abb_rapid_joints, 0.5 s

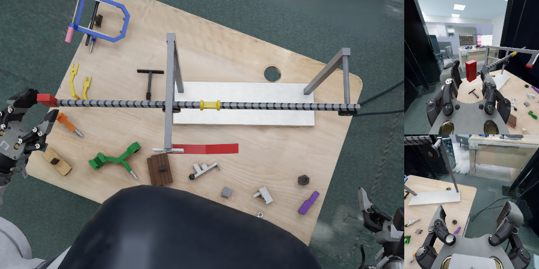R joints -123 -76 122 -125 -59 -31 19, 353 -345 273, 92 26 -28, 27 -96 0, 121. L joints 142 -79 -120 -119 73 -37 44, 244 350 369, 91 -32 26, -33 -95 0, 45. Camera 193 9 1092, 15 6 -99, 37 -93 0
T_ROB_R: MoveAbsJ [-122.5,-76.0,121.6,-125.4,-59.4,-31.4,18.8], vmax, fine, tool0;
T_ROB_R: g_MoveTo 120.6;
T_ROB_L: MoveAbsJ [141.9,-78.8,-120.3,-119.0,73.2,-37.2,44.4], vmax, fine, tool0;
T_ROB_L: g_MoveTo 45.1;

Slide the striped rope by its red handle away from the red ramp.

T_ROB_L: MoveAbsJ [140.6,-78.1,-119.4,-120.1,71.8,-36.2,41.4], vmax, fine, tool0;
T_ROB_L: g_MoveTo 44.9;
